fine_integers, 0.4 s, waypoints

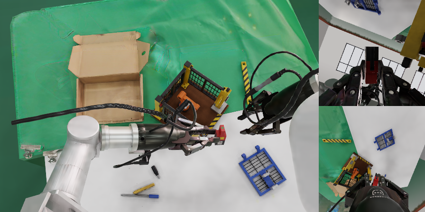R 316 -85 237, -5 49 -87, -99 10 11, 38. L 303 0 206, -6 -95 -29, 93 6 -37, 23. Camera 148 184 988, 33 -5 -94, -15 -99 0
31555,-8451,23725,-18337,20905,5910,3787,30300,-13,20582,12266,17277,-13275,2341

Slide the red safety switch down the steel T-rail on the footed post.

31564,-8421,23736,-18321,20903,5917,3886,31221,-2357,21591,13410,15526,-12872,0
